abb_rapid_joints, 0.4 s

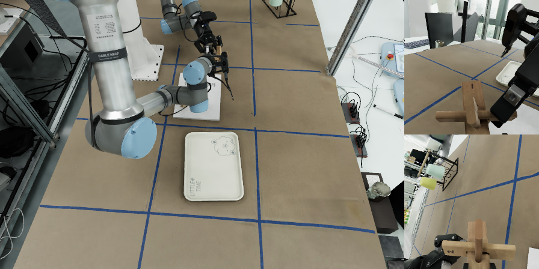R joints 29 -74 88 1 104 86, 400 -111 146, 23 85 -47, 17 -51 -84, 28. L joints -16 -127 -74 -177 -77 -26, 403 -73 124, 44 -81 -38, -84 -52 13, 52. Camera 409 -1138 998, -4 57 -82, 100 6 0
T_ROB_R: MoveAbsJ [28.7,-74.1,87.8,0.5,103.7,85.6], vmax, fine, tool0;
T_ROB_R: g_MoveTo 27.9;
T_ROB_L: MoveAbsJ [-16.5,-127.4,-73.9,-177.4,-77.1,-25.8], vmax, fine, tool0;
T_ROB_L: g_MoveTo 51.9;

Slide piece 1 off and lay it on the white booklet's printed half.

T_ROB_R: g_MoveTo 0.0;
T_ROB_L: MoveAbsJ [-16.5,-127.6,-73.6,-177.5,-76.9,-25.8], vmax, fine, tool0;
T_ROB_L: g_MoveTo 0.0;
